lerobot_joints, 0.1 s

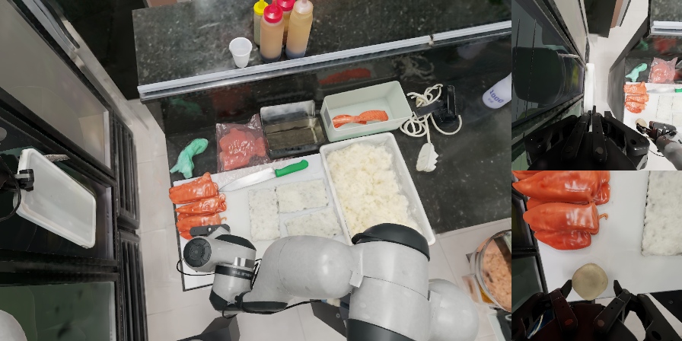R joints 40 25 17 -125 -14 147 76, 295 165 51, 0 -2 -100, -16 -99 2, 89. L joints 22 -3 2 -101 -4 105 24, 535 525 453, 15 0 -99, 0 -100 0, 5. Camera 216 50 1144, 31 -8 -95, -24 -97 0
{"right_j1.pos": 39.9, "right_j2.pos": 24.8, "right_j3.pos": 17.3, "right_j4.pos": -124.9, "right_j5.pos": -13.8, "right_j6.pos": 146.9, "right_j7.pos": 76.0, "right_grip.pos": 100, "left_j1.pos": 22.0, "left_j2.pos": -3.5, "left_j3.pos": 2.1, "left_j4.pos": -100.9, "left_j5.pos": -3.6, "left_j6.pos": 105.2, "left_j7.pos": 24.4, "left_grip.pos": 5}

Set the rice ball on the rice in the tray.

{"right_j1.pos": 40.6, "right_j2.pos": 27.4, "right_j3.pos": 16.6, "right_j4.pos": -124.3, "right_j5.pos": -14.4, "right_j6.pos": 149.5, "right_j7.pos": 77.5, "right_grip.pos": 98, "left_j1.pos": 22.0, "left_j2.pos": -3.5, "left_j3.pos": 2.1, "left_j4.pos": -100.9, "left_j5.pos": -3.6, "left_j6.pos": 105.2, "left_j7.pos": 24.4, "left_grip.pos": 0}
